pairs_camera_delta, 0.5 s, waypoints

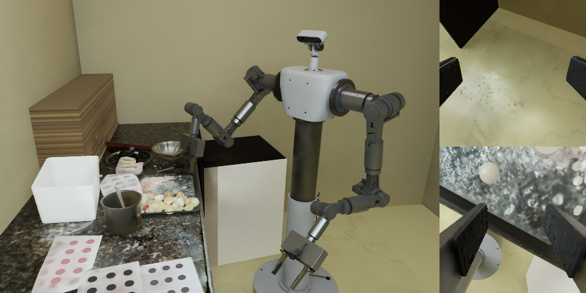R -167 118 1956, -16 96 22, -59 -28 76, 48. L 247 504 1398, -61 77 -19, -58 -27 77, 94. Base. Camera 872, 0 -94 -34

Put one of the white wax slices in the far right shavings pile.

R: rotation rx=+0.0 ry=+0.0 rz=+0.3 grip=-1 | L: position x=+0 y=-1 z=-1 rotation rx=-0.1 ry=+0.0 rz=+0.1 | base forward=+23 left=-7 turn_left=+2.2
